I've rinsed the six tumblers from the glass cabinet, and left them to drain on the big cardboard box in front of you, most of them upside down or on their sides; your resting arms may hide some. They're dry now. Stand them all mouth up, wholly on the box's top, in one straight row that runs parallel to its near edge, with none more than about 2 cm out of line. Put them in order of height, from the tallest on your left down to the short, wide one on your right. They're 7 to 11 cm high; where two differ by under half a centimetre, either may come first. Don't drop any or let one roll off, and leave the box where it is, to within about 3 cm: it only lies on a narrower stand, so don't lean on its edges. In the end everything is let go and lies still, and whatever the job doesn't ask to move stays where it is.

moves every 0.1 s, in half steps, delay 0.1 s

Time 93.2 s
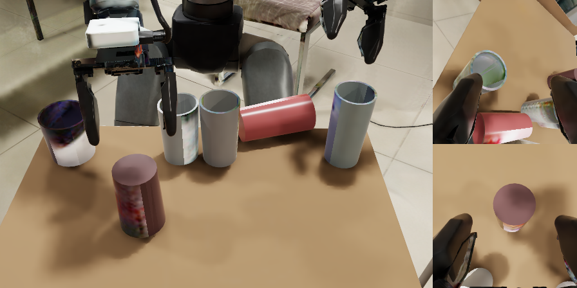C541 R477583348508577436401501489071e452545415 L542571378484554418422442477062e565555458

L472502522524472528500
L470506522524474528500
L474512522524474528500e448532498
L474516522522474528500e444532500
L480518521522472526500
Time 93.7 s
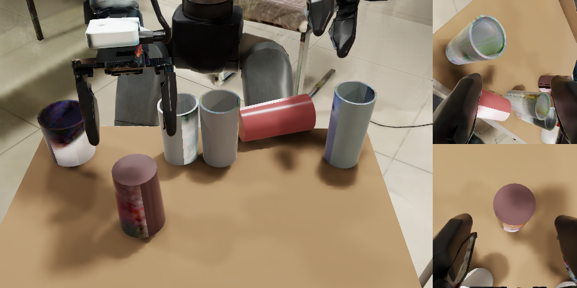C541 R477583348508577436401501489071e452545415 L536573383487565425443434452062e556560457

L487524519524472524500
L485530519524472526500
L487532517524472526500
L491536517526472526500
L491536515526474526500
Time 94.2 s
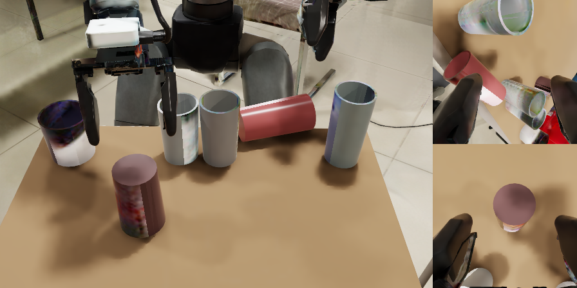C541 R477583348508577436401501489071e452545415 L534579386489576436472436429062e546564457

L491538515526474526500
L493536516524472526500
L493536514524472526500
L493536514526472526500
L493534514524474524500
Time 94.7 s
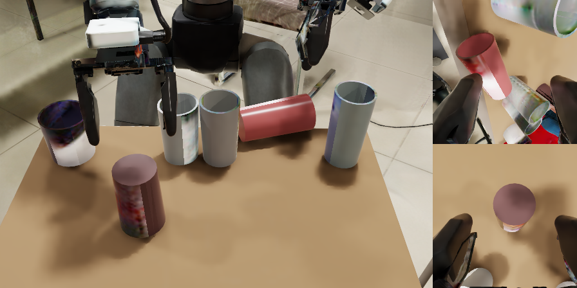C541 R477583348508577436401501489071e452545415 L534586389485584448500448415062e540566456

L491528511520478522500
L493524510517482517500
L492514505509490511500
L490512503507492511500e476500496
L490512503509492513500e474500494
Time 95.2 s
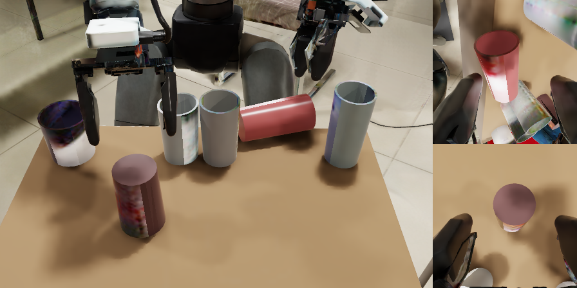C541 R477583348508577436401501489071e452545415 L533590390482587454515456411062e537566456

L489518507513490513500
L493518508513488513500
L490512505507492509500
L490504501504498504500
L490500499
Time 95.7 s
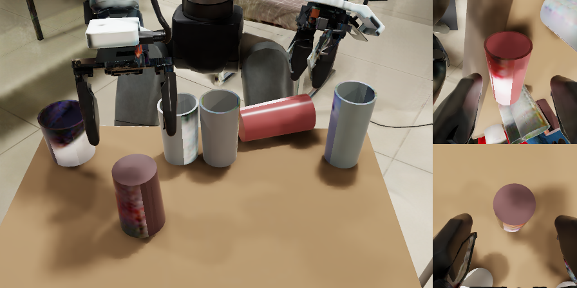C541 R477583348508577436401501489071e452545415 L534593391479589458525464410062e534566455

L490500499
L488500499
L488498499
L492498499
L494498500
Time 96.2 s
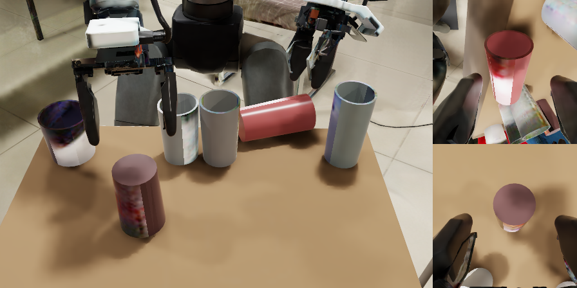C541 R477583348508577436401501489071e452545415 L533593391479589459525464410062e533566455

L496498500
hold
hold
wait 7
R504486496502488506500 L507476513
R511472491505474512500 L514452527498502498500
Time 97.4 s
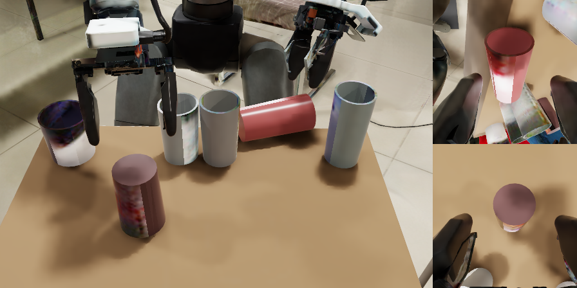C541 R478582347509576436401500487071e452543413 L533592392479589459524465410062e536566455

R513464491507466517500 L514454525491512487500
R512472497511464519500 L500472520487522481500
R514476503511466519500 L485484511483526481500
R516478507510466521500 L503486508482526471500
R523484516509466519500 L510486507480526468500
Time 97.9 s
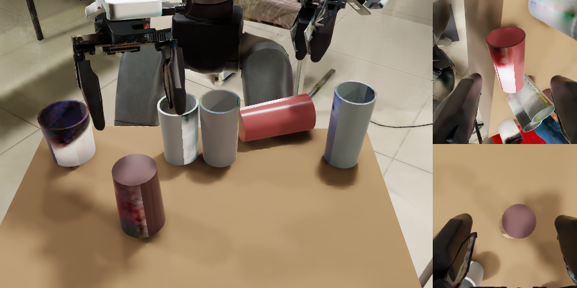C541 R483573345516580442409490461071e452534407 L534585396485587453505453412062e547564460

R524488522508466521500 L510486505480526466500
R528492526509466519500 L512486507480526466500
R532492528507464519500 L512486505480526466500
R530496530507464519500 L512486507480526466500
R530498532506464521500 L512484505480526466500
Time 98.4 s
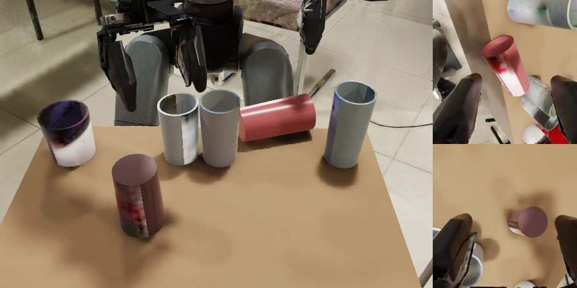C541 R491570351520586453426481435071e455527403 L535581397496581442472443423062e552561465

R530498532506466521500 L512484505480526466500
R530500532505466518500 L514484505480526466500
R532502532505466518500 L514486505480526466500
R532504532505464518500 L516486505480526466500
R530504532505466518500 L518488503478526466500
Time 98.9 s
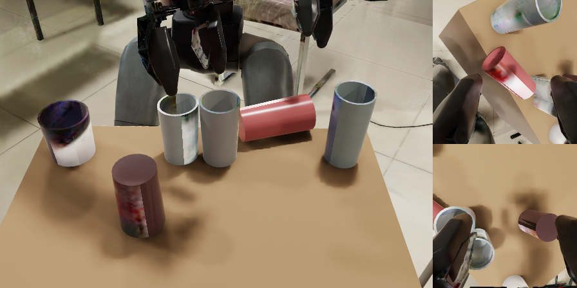C541 R498570357520590461447476419071e458522401 L537579398501573432446443438062e557557470

R528506532507466519500 L520490502478526466500
R530506532505466518500e525470494 L520494504478526466500
R530508530505466518500 L522494506480526466500
R529514536507466517500 L521494508481526464500
R529518536509464517500 L519492507479526464500
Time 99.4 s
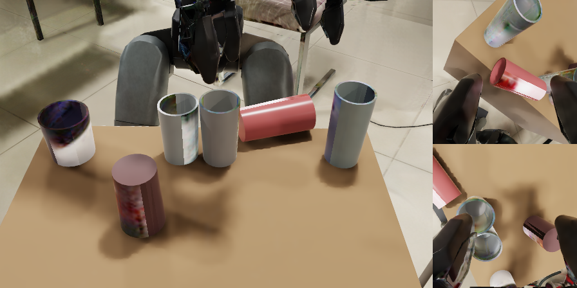C541 R505571365517594469474474407071e463517400 L539578400501563422423451459062e562551476

R526518532507466517500 L517494509477526464500
R524518528505466516500 L515494511479526464500
R520520526503466516500 L515496511479526464500
R518522523503466516500 L515496511479526464500
R516526523503466516500 L515498513479526464500
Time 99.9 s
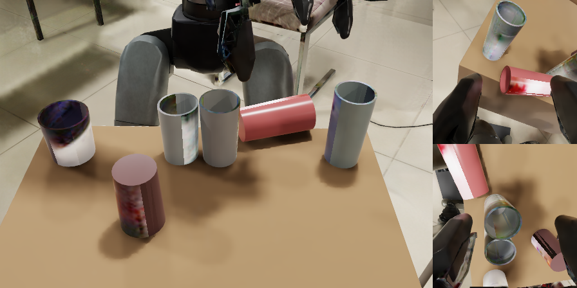C541 R510576373512597479505478403071e470515400 L540577403497550413407467484062e564544482

R516530523503466516500 L513498513479528464500
R512540521501476514500 L513498513482526467500
R511544519499486508500 L511498513484522471500
R507542517500494504500 L511498511488518475500
R504528506498498502500 L510500507491510481500
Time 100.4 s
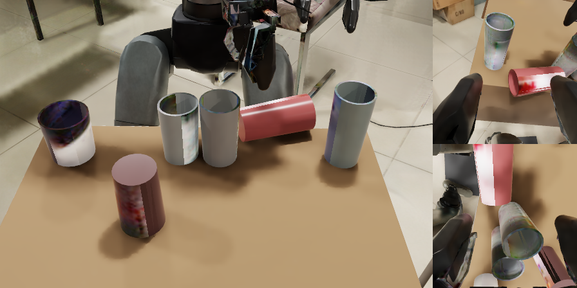C541 R513585381507599485525483405071e475518401 L541577405491539408401486504062e565539485

R506522502 L510500507493508483500
R504520502 L510502507495508486500
R504522504 L509504509495508488500
R502518500 L509504509497508488500
R504516500 L509502509497506490500
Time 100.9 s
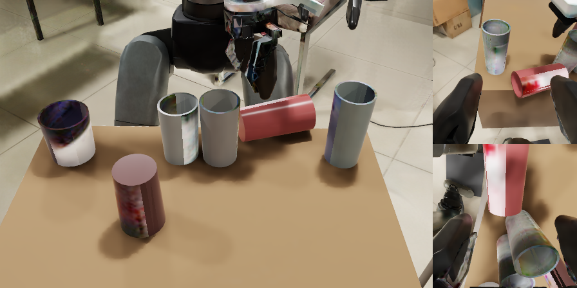C541 R515590384507599485527483405071e477521402 L541576406488535407401494510062e566538485

R502514498 L510502507497506490500
R502514500 L510502507497506490500
R502514500 L510502507497506488500
R502510498 L510502507499504490500
R498504494 L510502505501502492500
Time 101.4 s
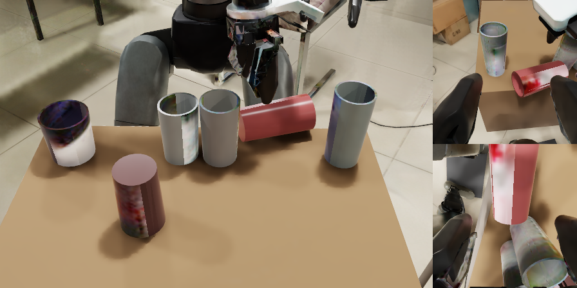C541 R515592385507599485526483405071e477524402 L541576407486533407401499515062e566537486

R499502492 L510504503
R498502494 L510504503
R498500494 L510504503
R498500494 L508504503
R500500494 L504502502
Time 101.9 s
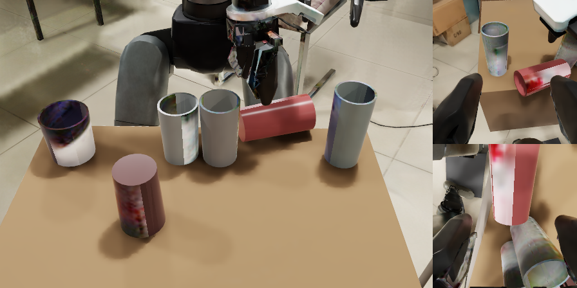C541 R515593385507598484526483405071e477524403 L542576407486534407401501515062e566537486

R500500496
hold
hold
hold
hold
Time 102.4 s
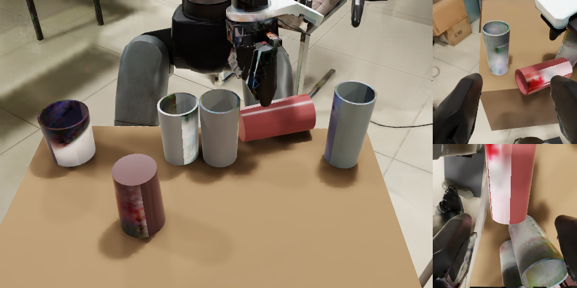C541 R515593384507598483525482405071e476525403 L543577407486534407401501515062e567534486

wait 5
R502494504491504489500 L507480511
R501488510482508477500 L512460521
R503482518478510468500 L512444521496510498500
R508476523476508466500 L513440513494518496500
R512472521475508464500 L506464496495526490500
R513470519475510464500 L500482480495528490500
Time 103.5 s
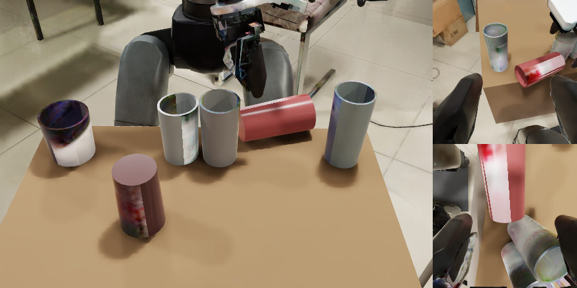C541 R513591386523591466511463408071e466532404 L545570413478538410404506526062e570525486

R513468517475510462500 L494506471495530488500
R511468515475508464500 L496526474501528486500
R507468513473508464500 L494536477503528484500
R509466511471508462500 L491542481505530484500
R507464511471508462500 L491542481505530484500
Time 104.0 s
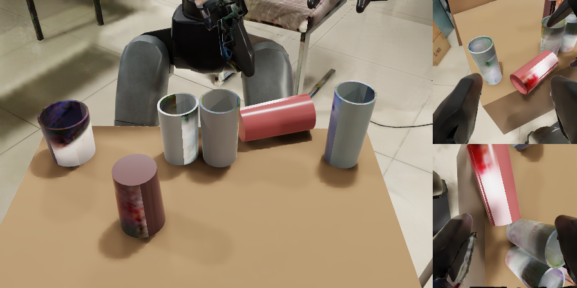C541 R512587389539576448491447416071e455542412 L542573407461538416414517548062e575527478

R507464511473508462500 L493542481505530484500
R505468512473506462500 L493544483507530484500
R503468510473506462500 L493544483507530484500
R503468508473506460500 L491542481505532482500
R505470508475506460500 L491542481505530482500
